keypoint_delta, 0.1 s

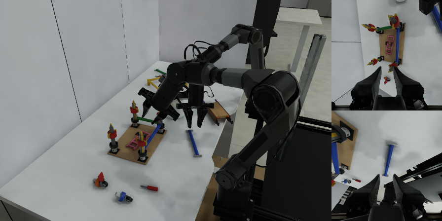R 109 562 769, -3 92 -39, 96 14 26, 33. L -51 470 683, -44 86 24, 81 50 -31, 31. Camera 643, 0 55 84, 100 0 0

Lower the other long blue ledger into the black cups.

R494501505511510519505501510 L500500500504502499497498502
